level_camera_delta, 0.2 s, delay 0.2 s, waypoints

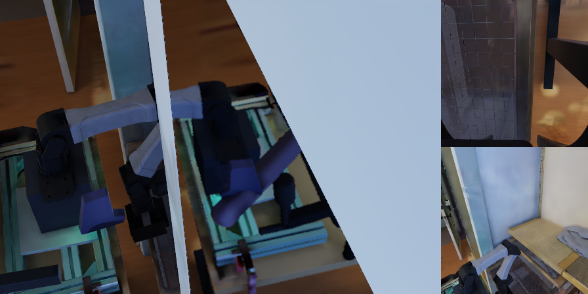R -210 1362 987, 11 99 3, -96 11 -26, 58. Camera 1004, 0 73 68, 100 0 0

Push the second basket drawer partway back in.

R502500500501501501499
